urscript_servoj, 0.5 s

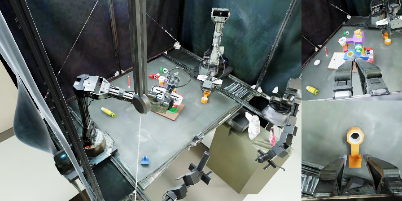R joints 37 -16 58 -2 40 12, -131 -296 48, -6 10 -99, 89 45 -1, 39. L joints -43 3 16 73 77 -91, -109 58 269, 61 -71 -35, -79 -55 -26, 0. Camera -682 661 1017, 54 -46 -71, -66 -75 0
servoj([0.6387, -0.2710, 1.0136, -0.0313, 0.7033, 0.2088]) # right
rq_move(92) # right
servoj([-0.7502, 0.0610, 0.2796, 1.2684, 1.3496, -1.5911]) # left
rq_move(255) # left

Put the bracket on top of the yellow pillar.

servoj([0.6279, -0.2009, 1.0385, -0.0360, 0.6081, 0.2152]) # right
